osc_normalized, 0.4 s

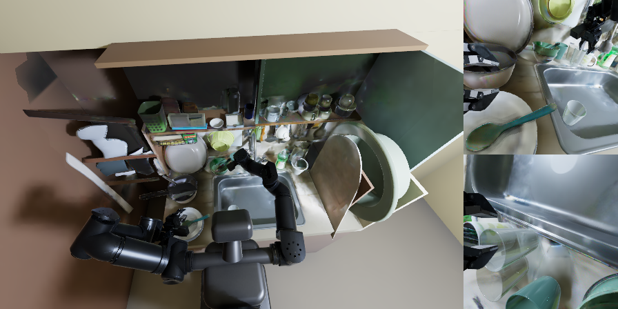R 645 -170 240, 22 -35 -91, 92 38 8, 43. L 293 275 292, 73 -39 -56, -62 -5 -78, 35. Camera -126 0 1343, 63 -3 -78, -7 -100 -1

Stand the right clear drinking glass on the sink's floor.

[0.017, -0.029, -0.086, 0.002, 0.001, 0.001, 0.21, 0.000, 0.000, 0.000, 0.000, 0.000, 0.000, 0.35]
